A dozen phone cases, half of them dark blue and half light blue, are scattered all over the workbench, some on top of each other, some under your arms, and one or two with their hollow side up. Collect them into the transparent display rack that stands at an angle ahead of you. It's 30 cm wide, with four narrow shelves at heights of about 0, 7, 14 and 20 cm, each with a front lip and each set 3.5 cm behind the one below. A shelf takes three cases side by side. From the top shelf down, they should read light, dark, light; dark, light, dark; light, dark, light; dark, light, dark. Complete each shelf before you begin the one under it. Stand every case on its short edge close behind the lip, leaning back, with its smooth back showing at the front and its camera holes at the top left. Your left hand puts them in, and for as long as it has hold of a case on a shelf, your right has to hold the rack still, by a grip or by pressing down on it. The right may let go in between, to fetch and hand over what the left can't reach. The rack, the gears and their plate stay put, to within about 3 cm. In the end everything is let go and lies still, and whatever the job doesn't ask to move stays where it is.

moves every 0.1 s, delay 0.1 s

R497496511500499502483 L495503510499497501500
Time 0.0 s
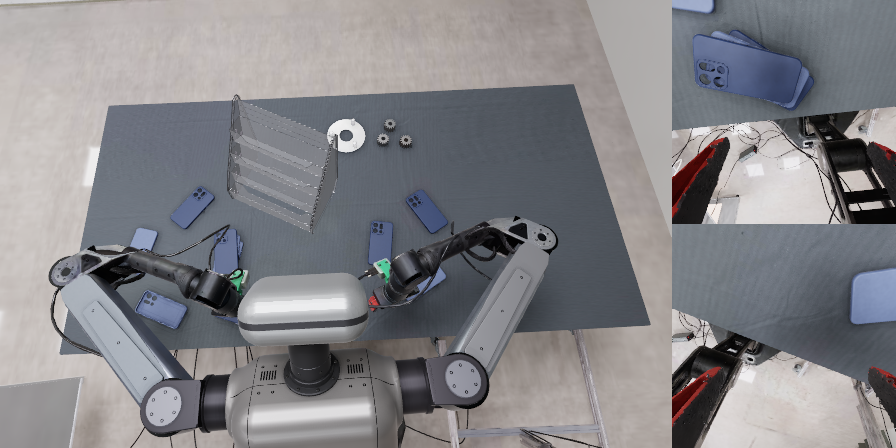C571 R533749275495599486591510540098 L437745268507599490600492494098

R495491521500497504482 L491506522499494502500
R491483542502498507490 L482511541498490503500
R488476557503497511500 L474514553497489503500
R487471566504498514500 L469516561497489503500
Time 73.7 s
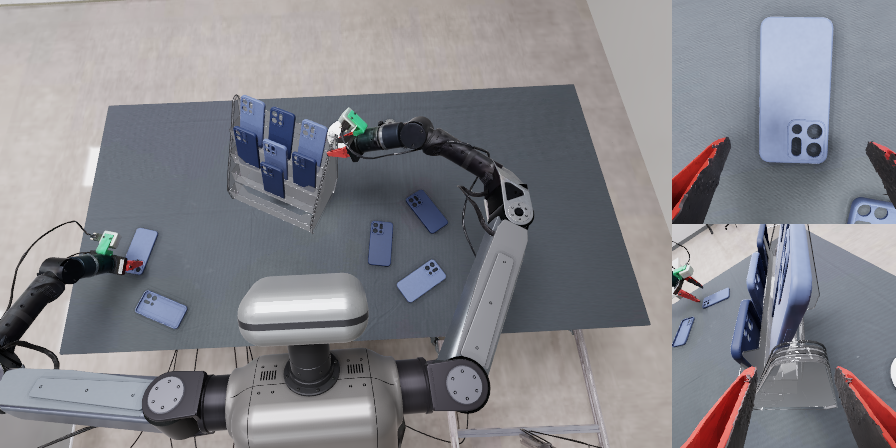C571 R493714374418555518540531586051 L336773311507594533598500478097

L500529501
L502525500
L502518500
L501511500
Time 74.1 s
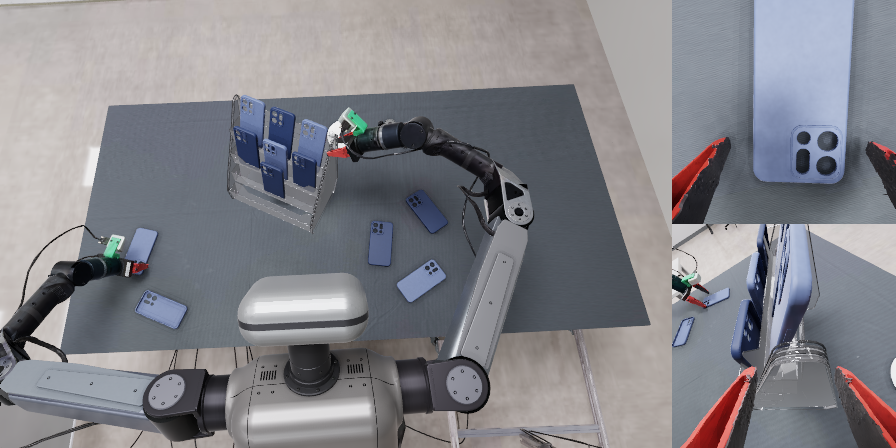C571 R493714374418555518540531586051 L335782311507594533598500478097

L501508500
L501504500
L501502500
L500501500501499500460
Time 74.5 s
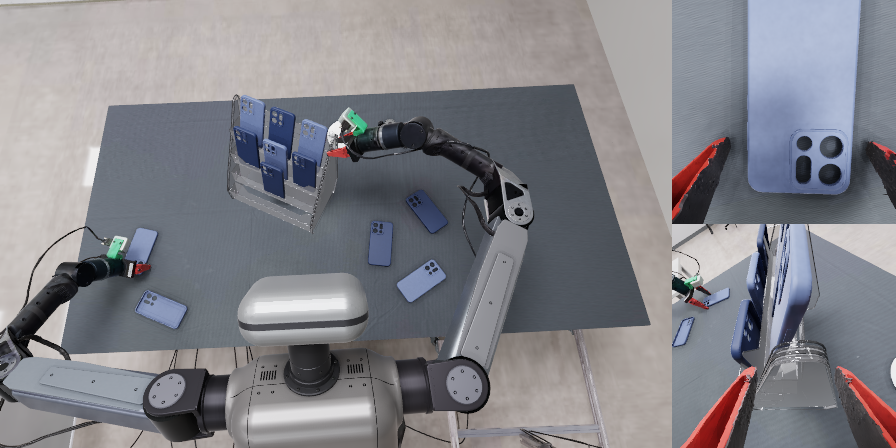C571 R493714374418555518540531586051 L335785311507594533598500478097

L500501500501499500460
L501501499500500500474
L500500500500500500488
L500500500500500500488
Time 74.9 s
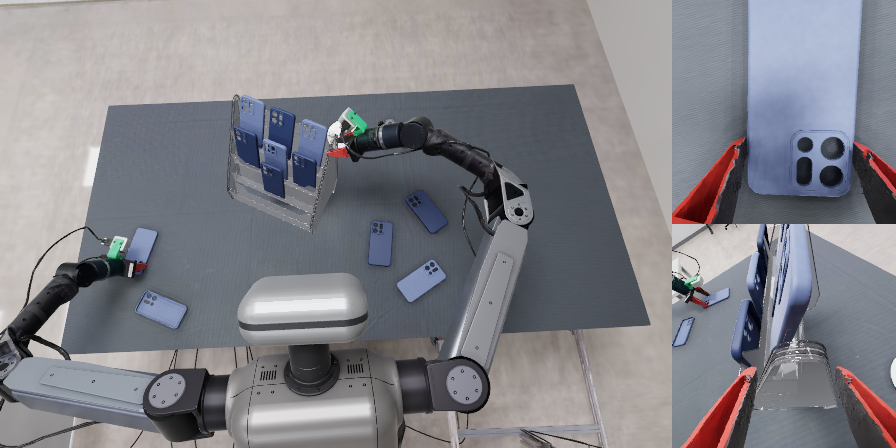C571 R493714374418555518540531586051 L335785312507594533598500479071

L500500500500500500488
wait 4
L500491500
L499482500
L504470502502505502490
L507462506504510504490
L522462514508524509490
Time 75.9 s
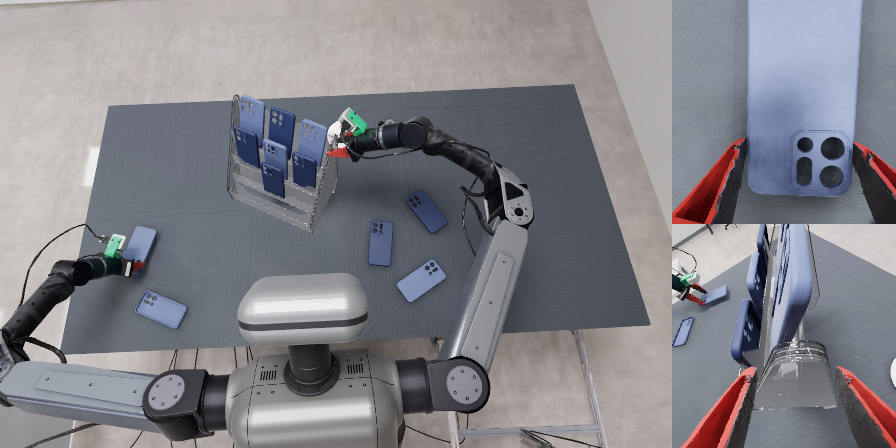C571 R493714374418555518540531586051 L337778312507594533597502474071

L534465521512536513490
L547468526515543516490
L552468530517545517490
L554468530517545519490
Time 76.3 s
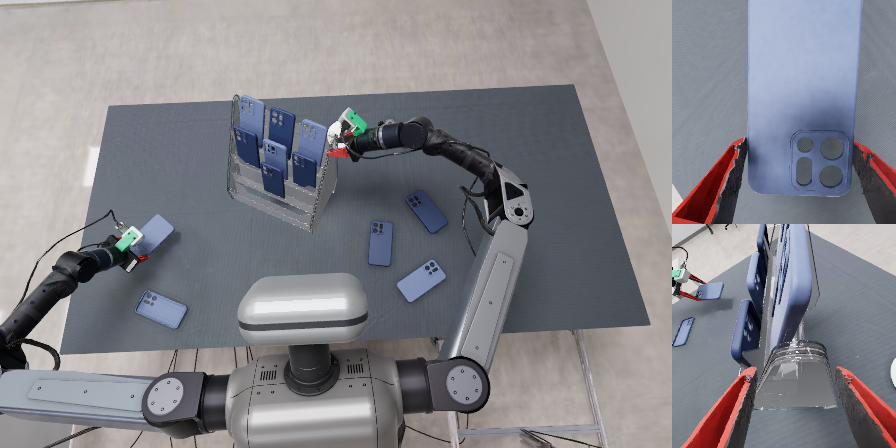C571 R493714374418555518540531586051 L349765320508589544568528432071

L552468530518543520490
L553469529519542521490
L553469528520541522490
L555468528521541524490
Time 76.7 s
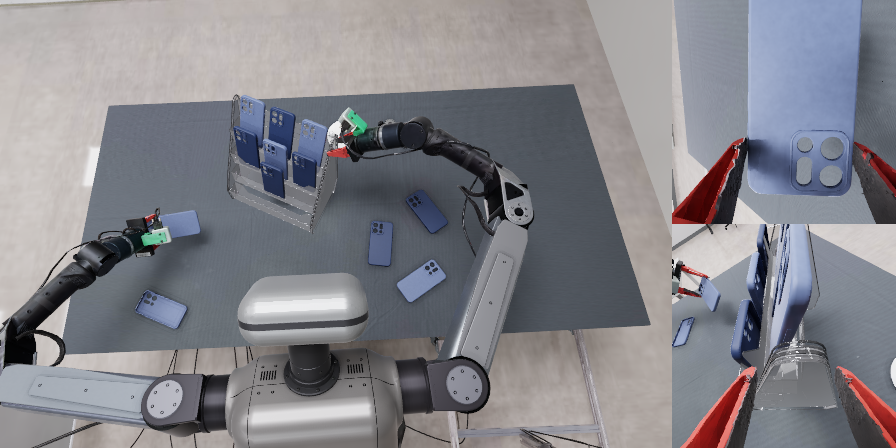C571 R493714374418555518540531586051 L370751334513579560495561421071

L556467529522540524490
L556467529523538525490
L556467529524536526490
L558467529525535527490
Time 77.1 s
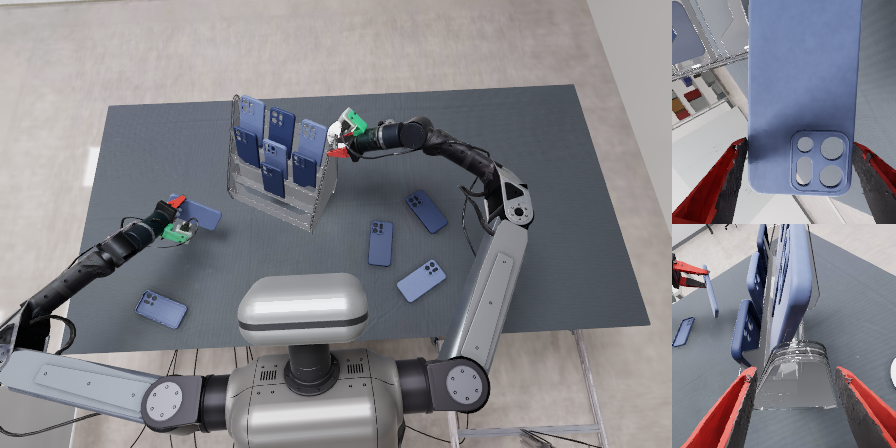C571 R493714374418555518540531586051 L387740345520567571440566455071

L559466529526534527490
L560466530527532528490
L559466530528530529490
L557469531526525526490
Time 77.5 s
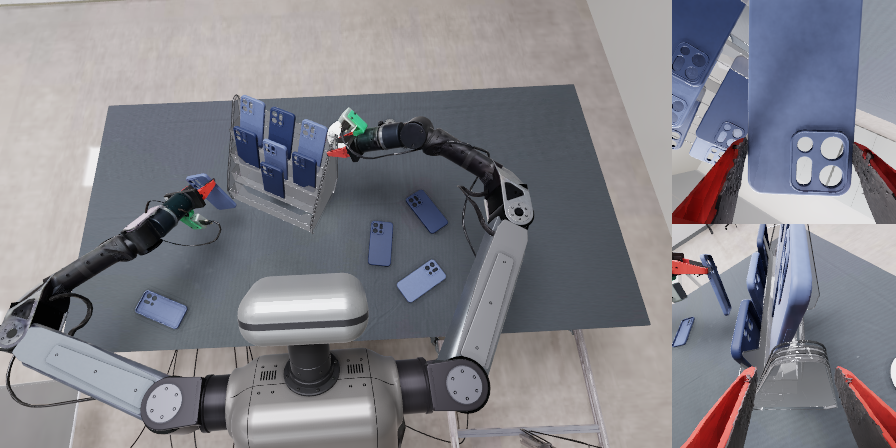C571 R493714374418555518540531586051 L411726359532549581406530519071

L554472532524521523490
L541485534516513514490
L533495533507507506490
L520504523502503502490
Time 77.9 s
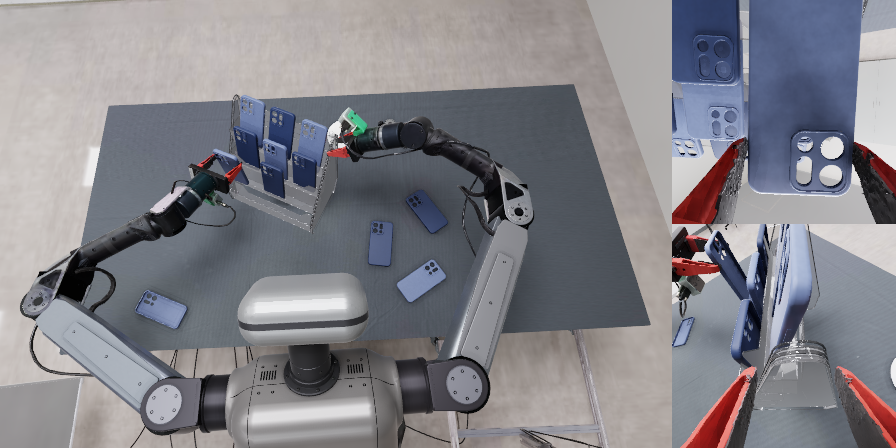C571 R493714374418555518540531586051 L426720372538539584409501541071

L513506514
L506505506
L501504503
hold
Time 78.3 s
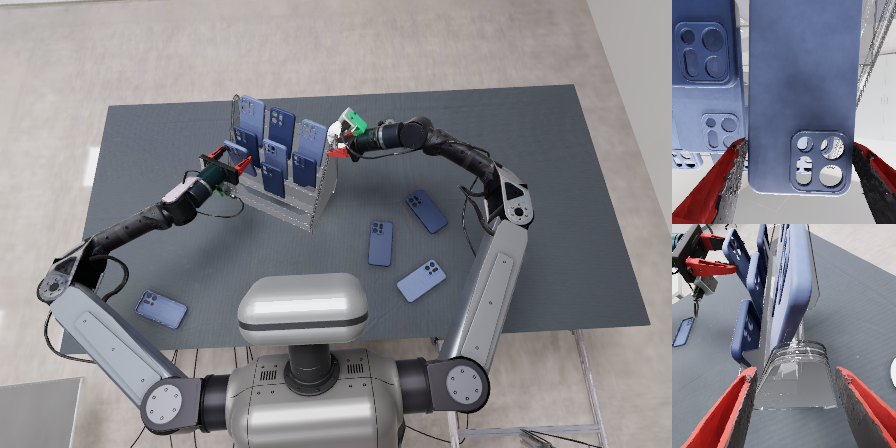C571 R493714374418555518540531586051 L430721376540538583410500543071

hold
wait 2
L500505501500500501490
L500510501
L501521501497500502490
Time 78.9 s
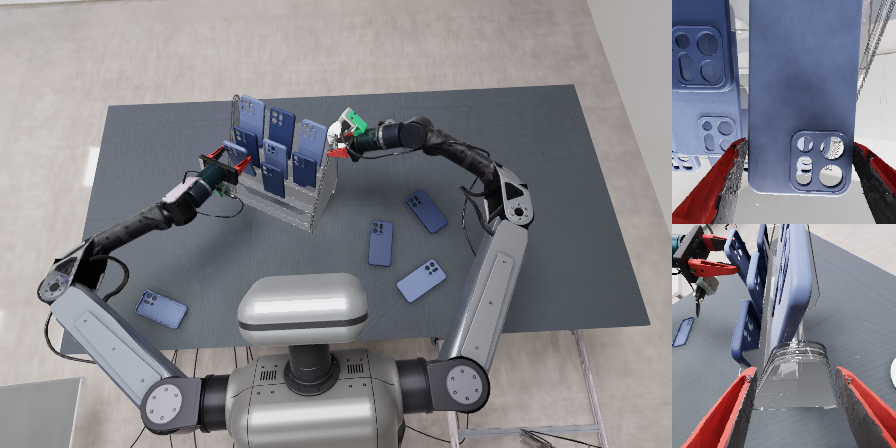C571 R493714374418555518540531586051 L429722376539538584409500543071

L502529501494500502490
L503532501493500502490
L501531501494499503490
L501523501496500502490
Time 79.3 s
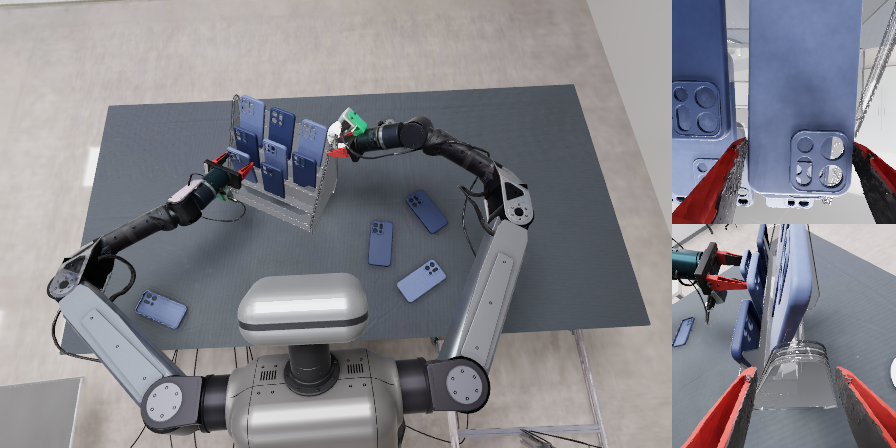C571 R493714374418555518540531586051 L429733377538545581409500542071

L502516500497500501490
L502509500
L502504500
L501502500
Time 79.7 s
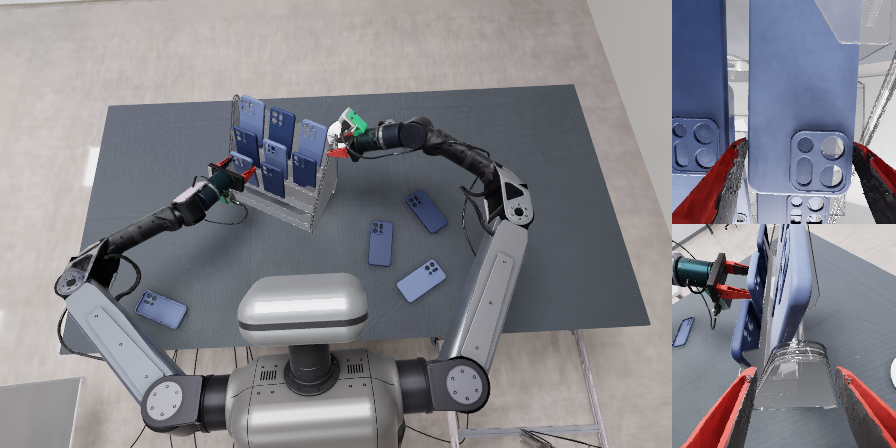C571 R493714374418555518540531586051 L430738377537548580409501542071

hold
hold
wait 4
L500500500500500501514
L500500500500500501509
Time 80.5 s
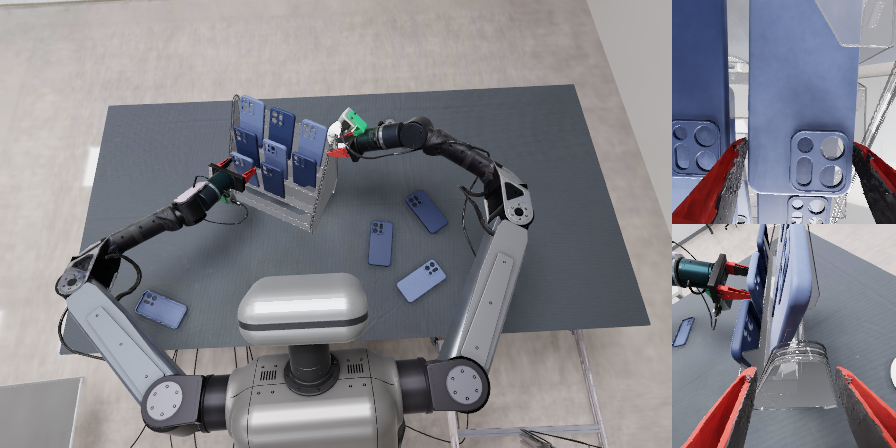C571 R493714374418555518540531586051 L430739377537548579409501542072

L501500500500500500505
hold
hold
hold
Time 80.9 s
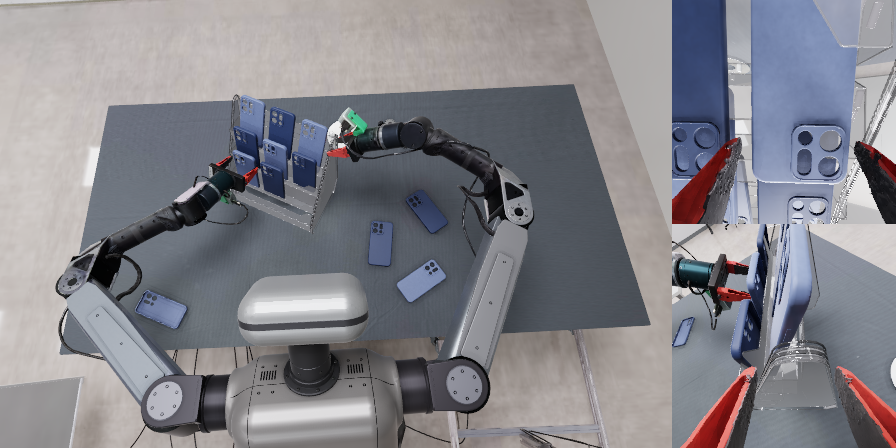C571 R493714374418555518540531586051 L430739377537548579409500542080

L496494494
L492489488
R499500500500500500523 L493485480495496492519
R500500499500500500523 L492481477491491486519
R508494496500500500515 L502482477483486477511
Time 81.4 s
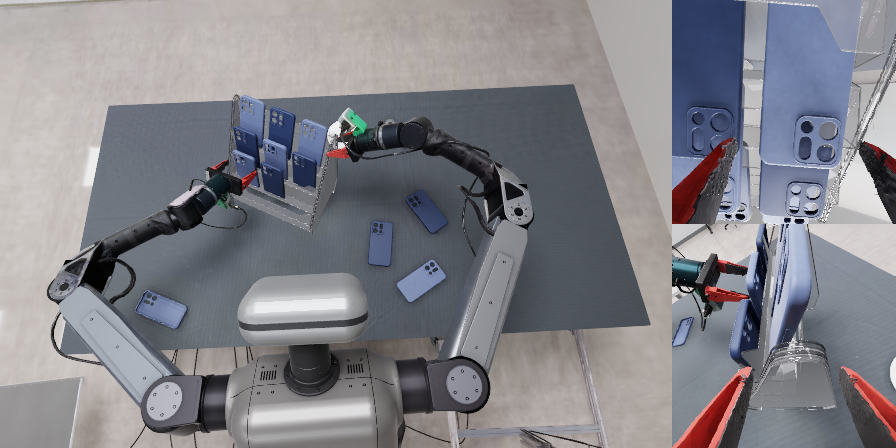C571 R493714374419555518540530586063 L429736372537550578408509538091

R516486495 L509484479477481469500
R528488486502497497527 L516483480474478466500
R539492479505495494527 L521484479473478466500
R542509464507490489515 L521483480473477468500
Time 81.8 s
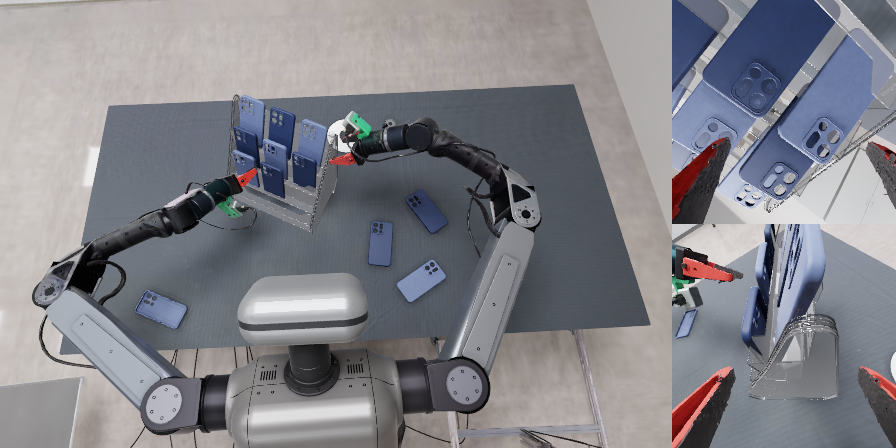C571 R498713370419557516537528588090 L432730363539557572419558498097

R542525454509486485500 L520484480472476470500
R540532449509483483500 L520483480471474471500
R539534448509483483500 L520483480471473472500
R538534447508483484500 L521483479471473475500
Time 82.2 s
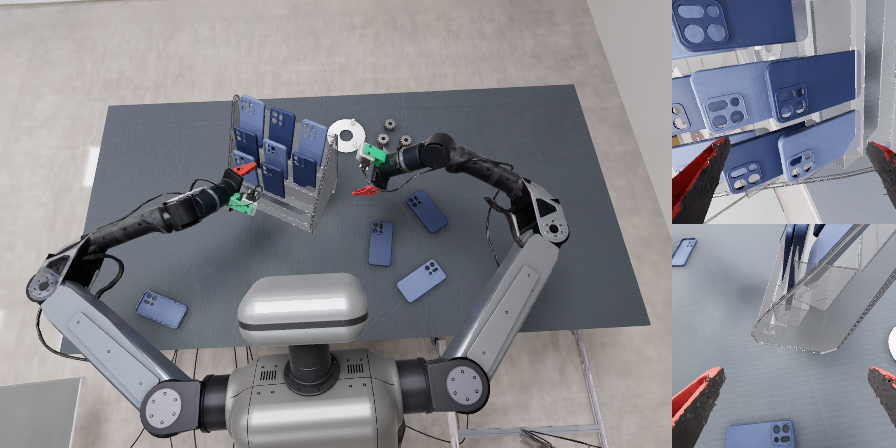C571 R514724350432573507517506598098 L440723355542567561473574438097

R538535446507482485500 L521484479470472476500
R538535446507483485500 L521483479470470478500
R537535446506483485500 L520483479470469480500
R536535445505482486500 L521483480471468483500
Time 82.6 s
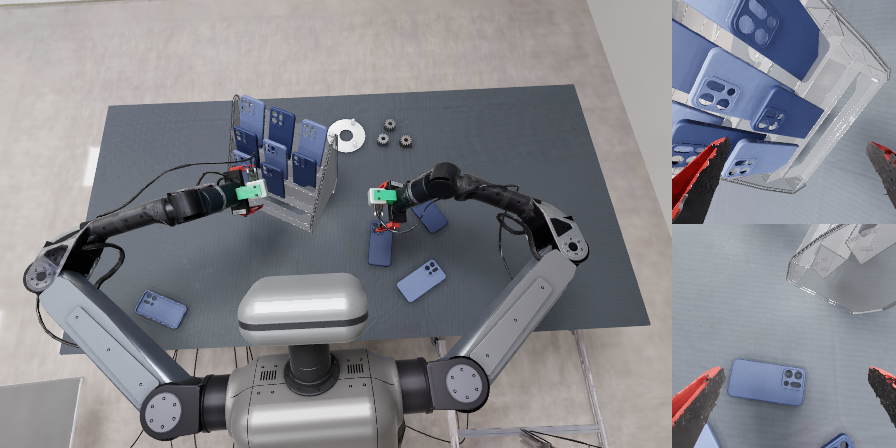C571 R527738330448586501490493599098 L448718346542577549532538413097

R536536445504483486500 L521483480470466485500
R536536444503484487500 L521483480471465487500
R536536443502484487500 L521483481472464489500
R536536442499485487500 L520484480472463491500
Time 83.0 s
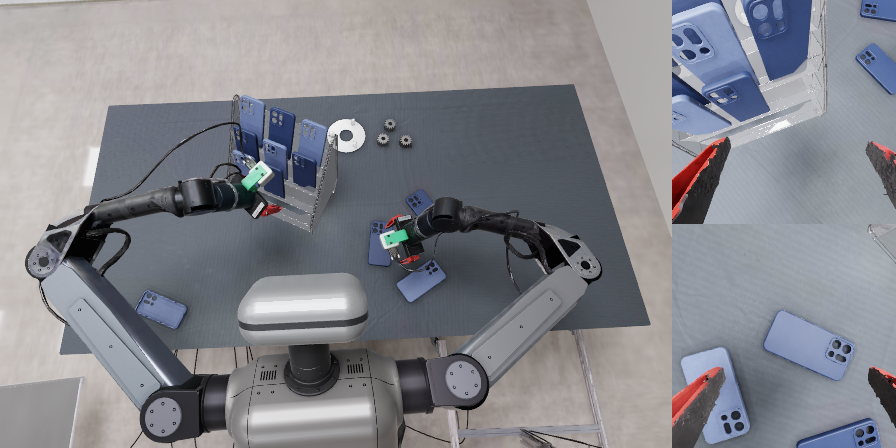C571 R539751312464593497467490594098 L455713338538585536573496432097

R535536441498485488500 L520484480473462493500
R529534451497488491500 L520483481474461496500
R524532458496492492500 L520484481474460498500
R515526475497496495500 L520484481475460499500
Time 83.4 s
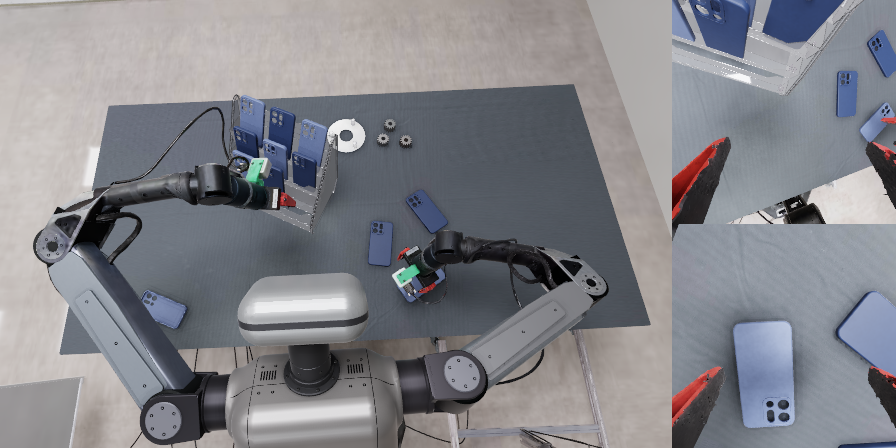C571 R552766293481598491447497585098 L463706329530594518595469502097

R506520485498498498500 L520485481476459501500
R503512494 L519485481477458503500
R502506497 L519485481478459505500
R502502500 L518489483481464506500
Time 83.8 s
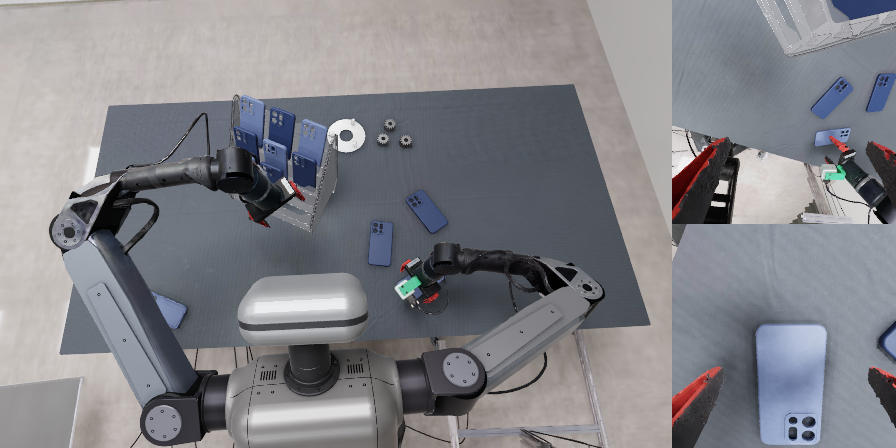C571 R554771289483598489445500583098 L469701322523597502577480561097

R502500500 L517492485483468506500
R502499501 L512502490489480504500
R502499501 L508510495495492502500
L504511497498497500500
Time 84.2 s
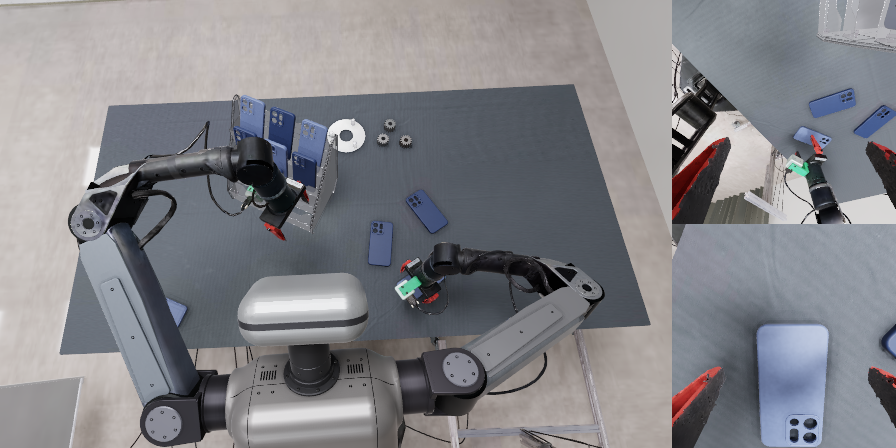C571 R554771289483598489445500583098 L475699317518598491549499587097

L502509498
L501504500
hold
hold
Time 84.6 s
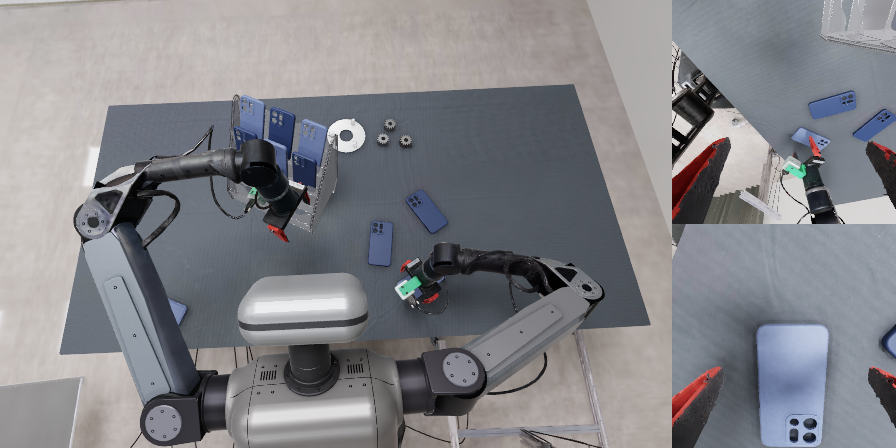C571 R554771289483598489445500583098 L476701318519598490546500589097

hold
R500508500
R499515500499500501500
R497524497
R496529496
R495525495
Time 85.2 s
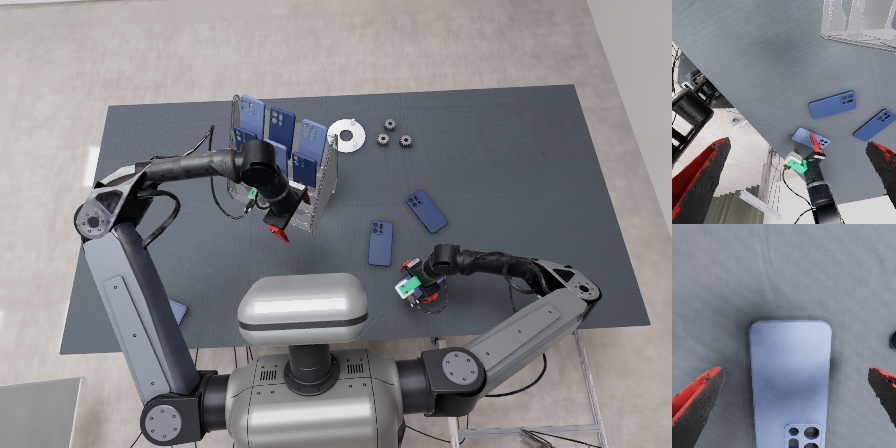C571 R554777290483598490446499584098 L476701317519598490546500589097

R496519495
R496512496
R497509497
R497505498
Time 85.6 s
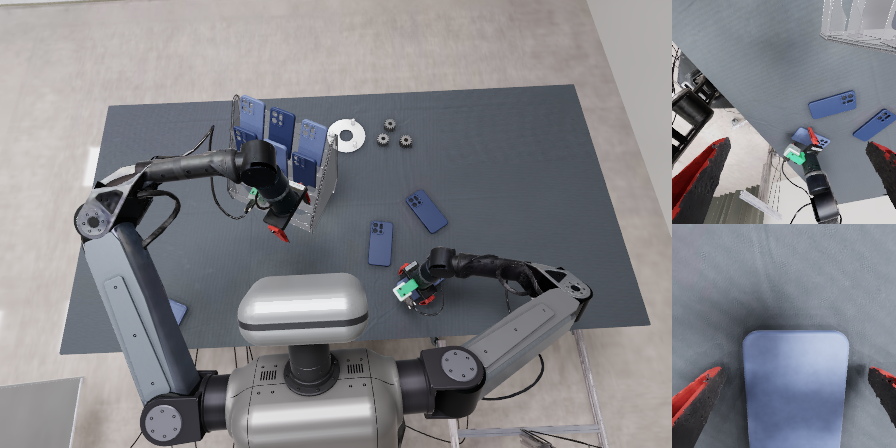C571 R554784289483598489446500584098 L476701317519598490546500589097

R497502499
R497501499
R497500500
R497500500500500501461
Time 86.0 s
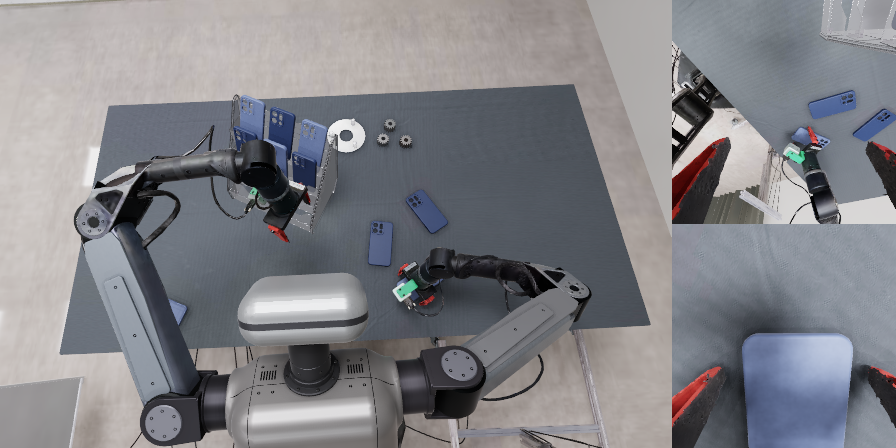C571 R554784289483598489445500584098 L476701317519598490546500589097

R497500500500500501461
R498501500500500500474
R499501500500500500489
R499500500500500500489
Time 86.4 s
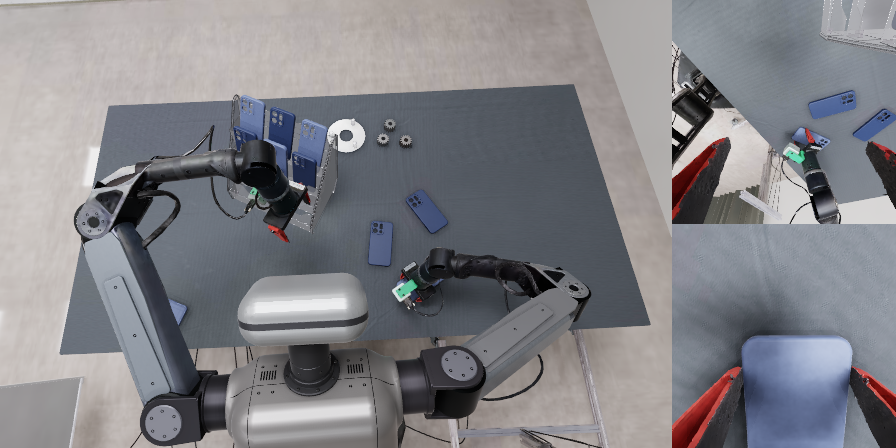C571 R554784289482598489445500584070 L476701317519598490546500589097

R499500500500500500489
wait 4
R501492499
R501483499
R497468501501495501490
R494457506504490501490
R479452513509475505490
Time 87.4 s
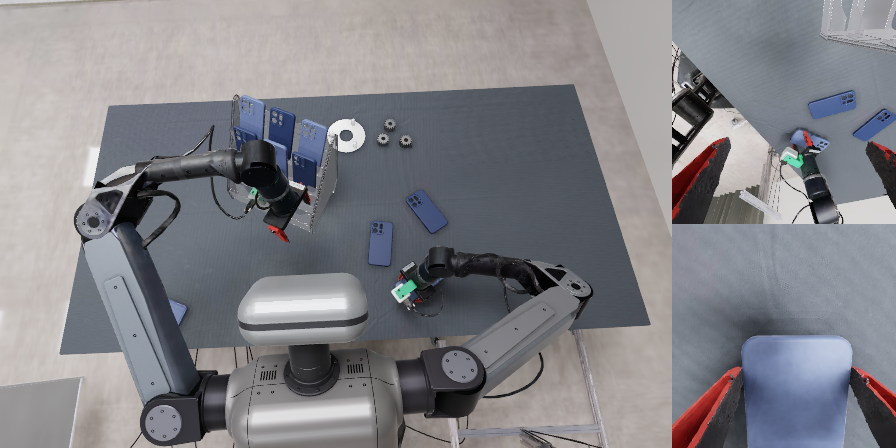C571 R551778288481597487441500581070 L476701317519598490546500589097

R465451518512461508490
R455451521514453508490
R450451522516450507490
R449451522517449504490
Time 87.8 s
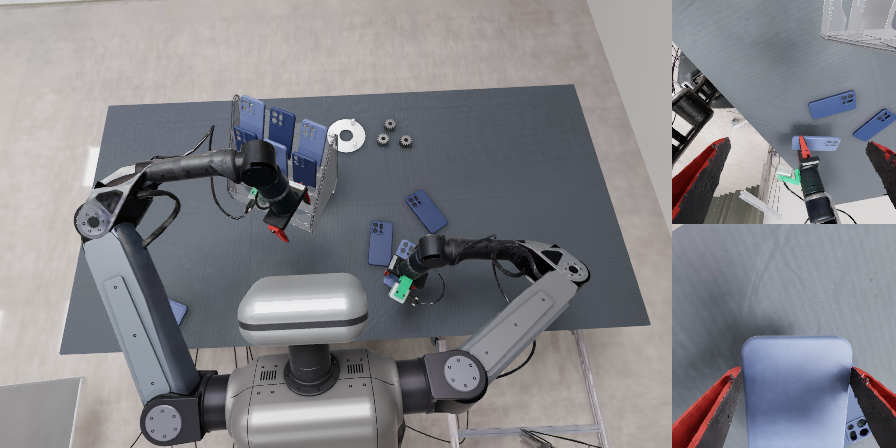C571 R538760293477597490409483537070 L476701317519598490546500589097

R449451522517449502490
R447450522517449500490
R448450522518450498490
R447449522517451496490
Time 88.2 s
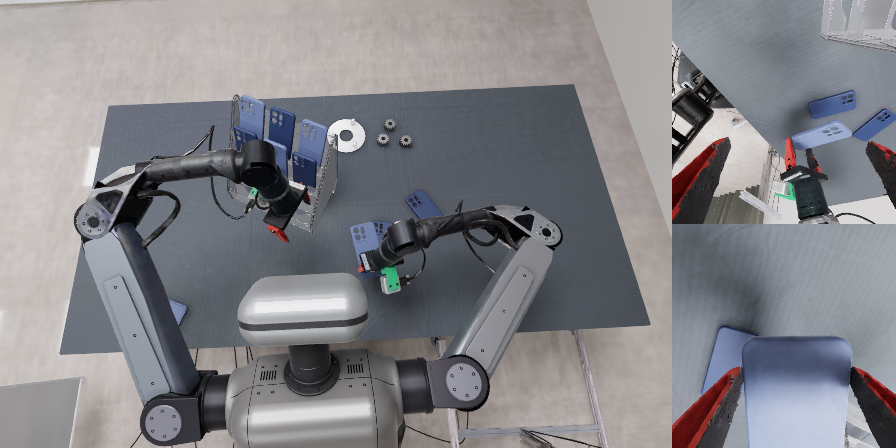C571 R519743299479598495409478464070 L476701317519598490546500589097

R447449521517453493490
R453456518514463493490
R460463512511471494490
R479478506507485496490
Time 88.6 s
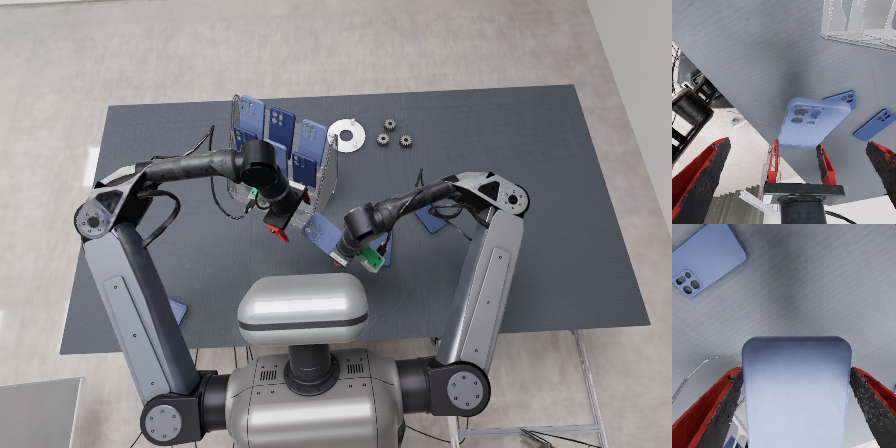C571 R500727306486599503446495416070 L476701317519598490546500589097

R493490503503496498490
R502497501
R504498501
R504499501
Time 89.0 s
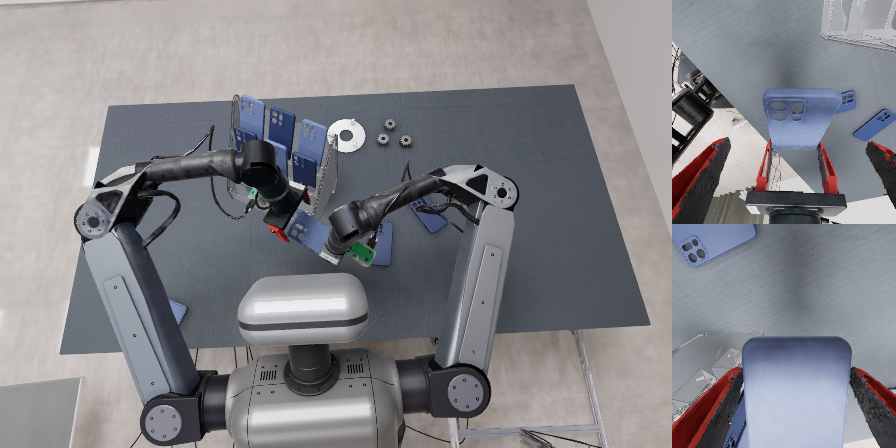C571 R495723307487599507453500412070 L476701317519598490546500589097

R503499501
R502499501
R502499501
hold
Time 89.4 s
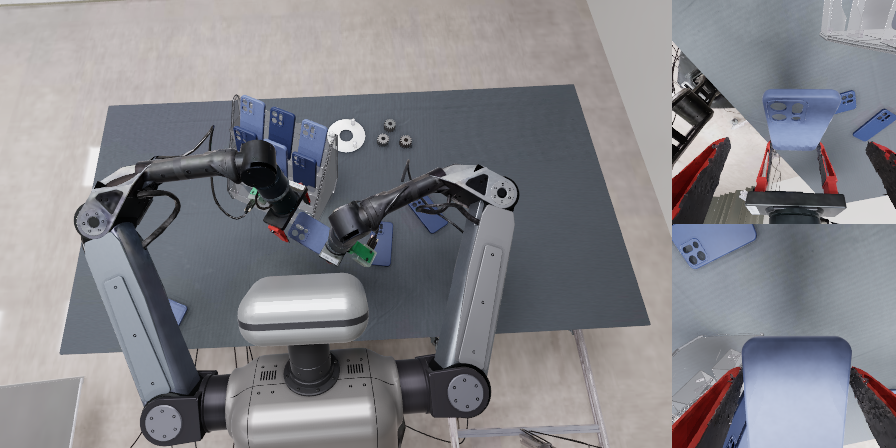C571 R496723306488599506453500412070 L476701317519598490546500589097

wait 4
L501506500500500501494
L503512500500500501494
L505521499
L506527498
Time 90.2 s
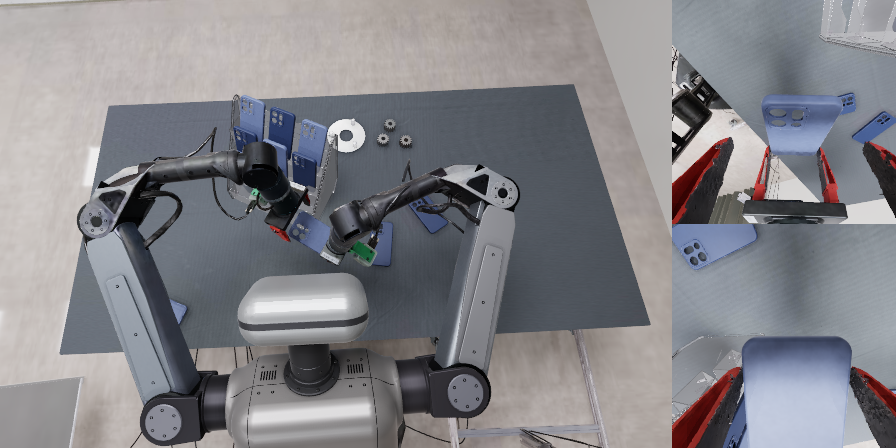C571 R496723307488599506453500412070 L476705318518598491546500589092

L506526497500502500500
L505522497
L504515498
L502510498
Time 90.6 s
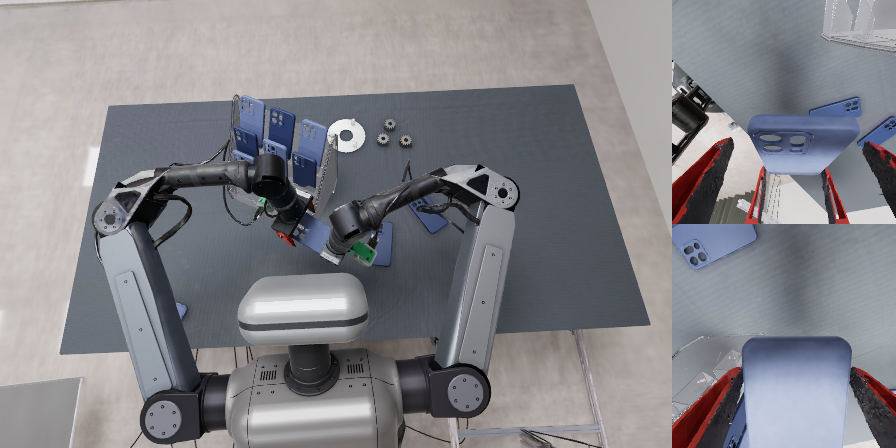C571 R496723307488599506453500412070 L478714317518598490547500588092

L501505498
L501502499
L501500500500500500466
L501500500500500500466
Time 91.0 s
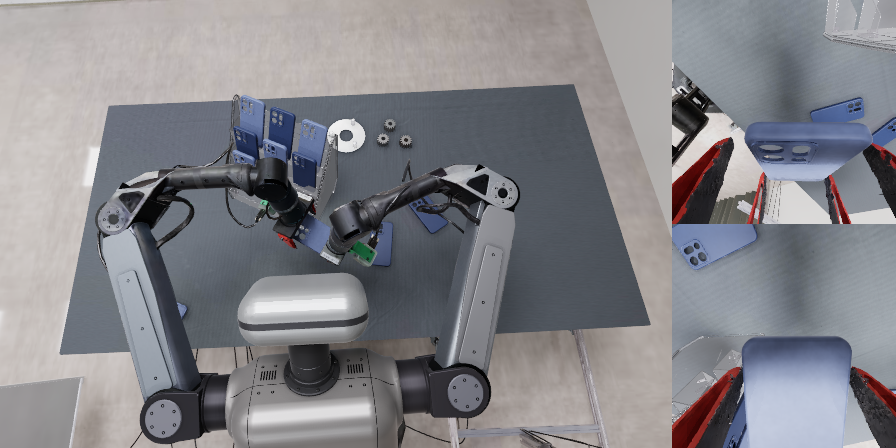C571 R496723307488599506453500412070 L478716317518598490547500588079

L501500500500500500479
L500500500499500501487
L500500500500500501487
L501500498500500500487
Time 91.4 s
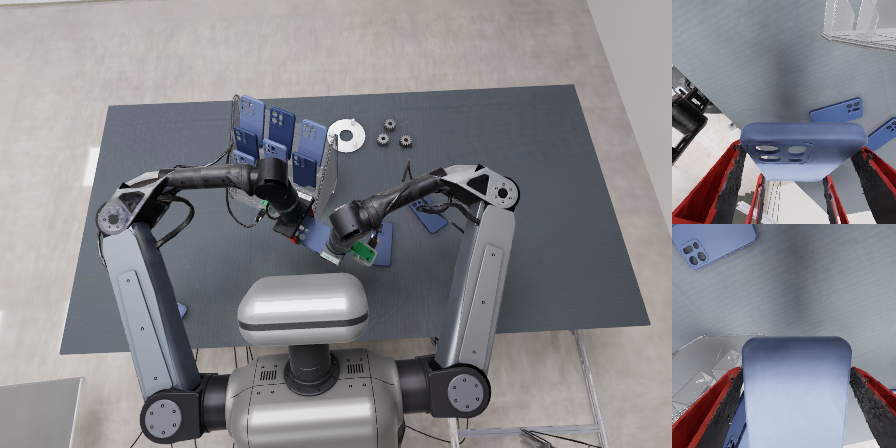C571 R496723306488599506454499411070 L478716317518598491547500588071

hold
hold
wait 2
R500500500500500500529
R500500500500500500529
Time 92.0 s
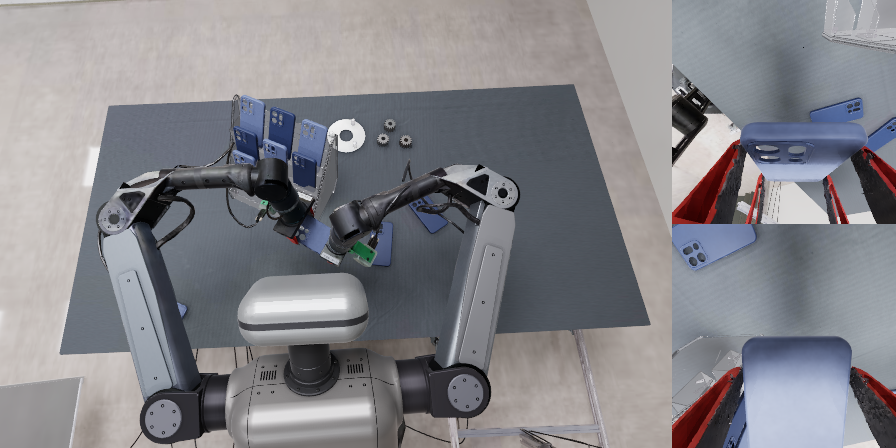C571 R496723307488599506453500412074 L479716317518598491547500588071

R500500499500499500520
hold
hold
hold
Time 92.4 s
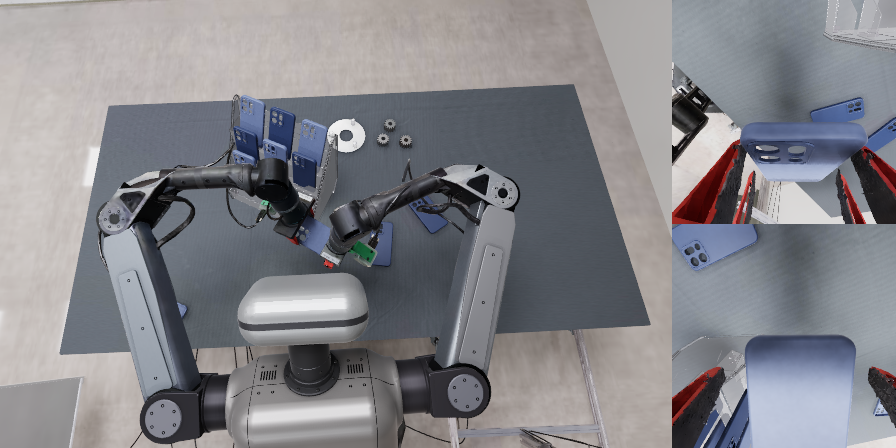C571 R496723307488599506453500412098 L479716317518598490547500588071

hold
R501492499
R502483500500501501500
R504472503499506503500 L498499503502502500490
R506465505498511504500 L497498505504503500490
R509473513493525508478 L496499507508508500490
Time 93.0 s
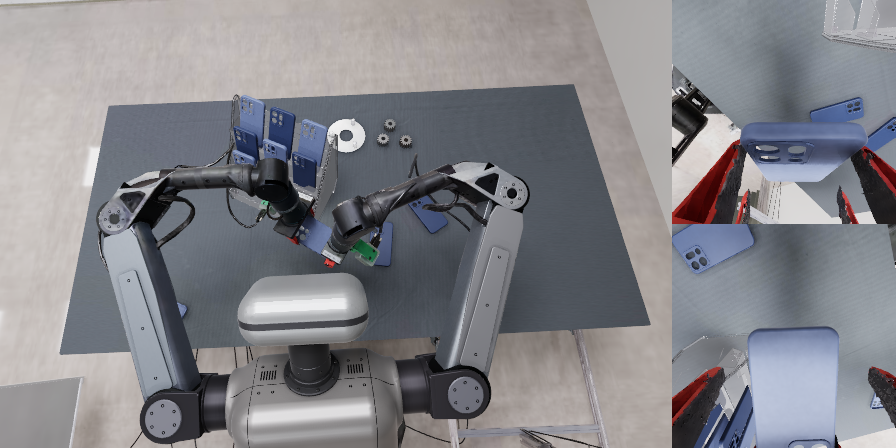C571 R497716306487599504450497414098 L479716317518598491548499588071

R511485520488536512478 L496500508511512500490
R514495525484542514487 L495499509513514500490
R515500527481545514500 L495499510514516500490
R514501529480546514500 L495500510515516501490
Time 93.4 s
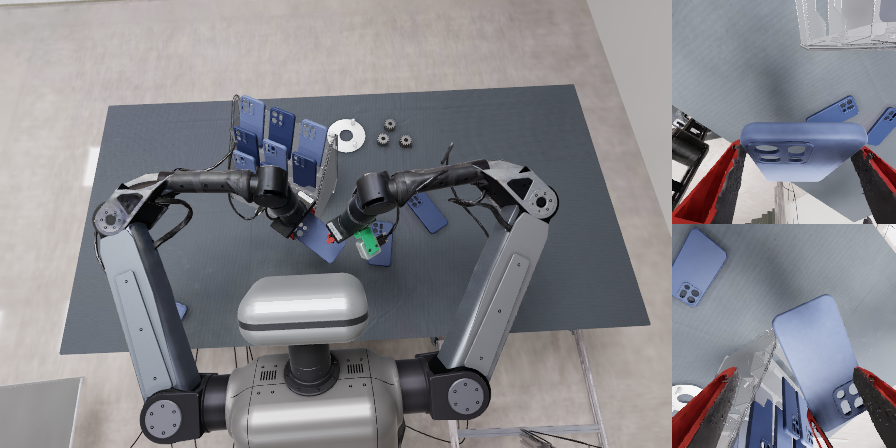C571 R501710315469595496414471458076 L477716321517598506566484574071

R513502530479545513500 L495501510515515501490
R511502532478544513500 L495501509514516501490
R510502534477544513500 L495502510513516501490
R509502535476544512500 L494502511514515501490
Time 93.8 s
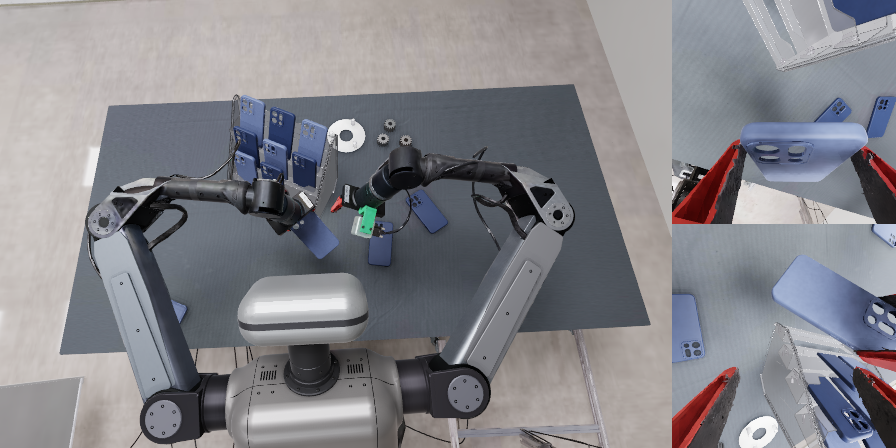C571 R504709327449586493416453528076 L476716325518596523581473551071

R508502536475543512500 L494502511514515501490
R505502539474541513500 L494501511514515501490
R504502541473540513500 L494501512514515501490
R502503543472540513500 L494501512514515502490
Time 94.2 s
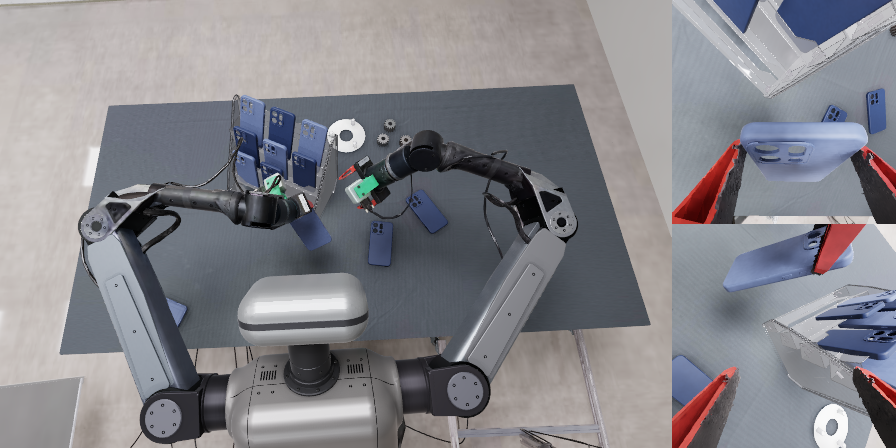C571 R505709340435576498453462579076 L474716329522591536590467528071

R498503543472539514500 L493502512515514503490
R496503546471537515500 L493502512515513503490
R494503547470536516500 L493502512515513503490
R487506545473532515500 L493502513515513503490
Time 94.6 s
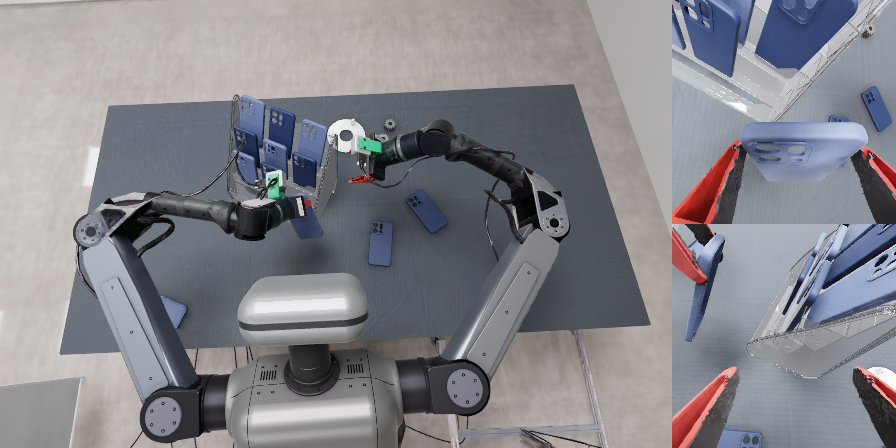C571 R505708362422561512518505598076 L472716335528581552595469497071

R481509541476526513500 L493502513515512504490
R476513526485515508500 L492502513516511505490
R472516514494506504500 L492502514516511505490
R475514504 L492503514516511506490
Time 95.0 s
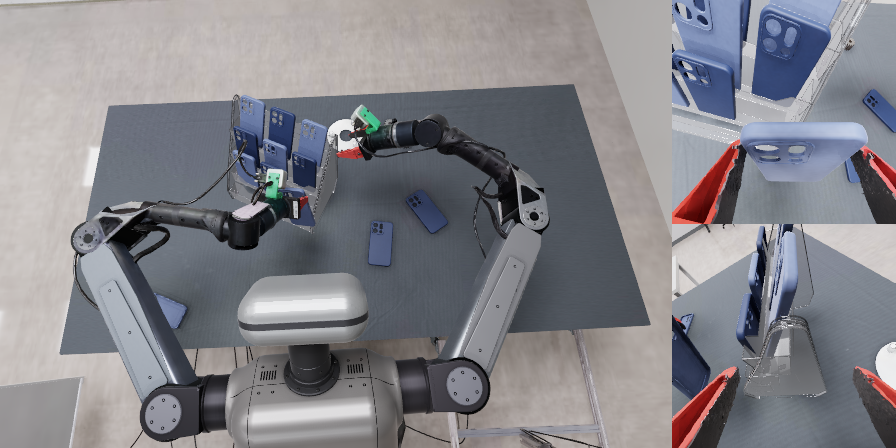C571 R499711374419555520541530586076 L470717341533570564594481473071

R481511502 L492503514517510506490
R487507501 L495503517515508506490
R491504501 L497503520513506506490
R493502499 L505504525508503504490
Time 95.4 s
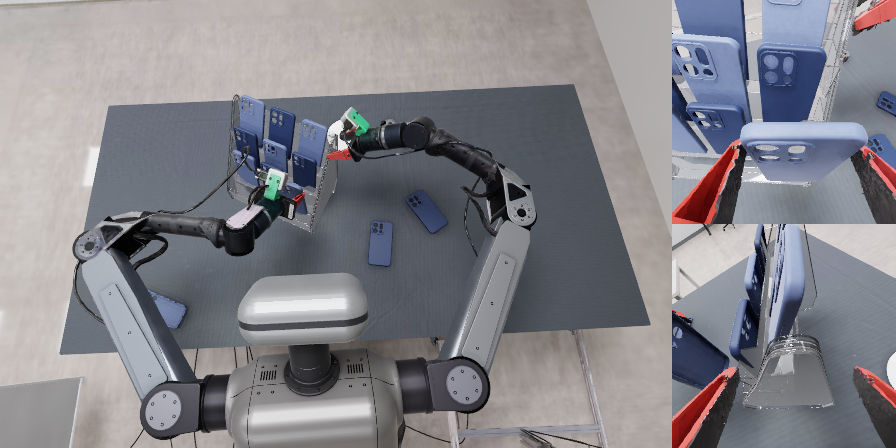C571 R494714374419555519541530586076 L469717347536558573590498457071

R495502499 L510506530503500502490
R496501499499499500462 L510508523
R496501499499499500462 L510509513
R495501499500499500477 L504507506
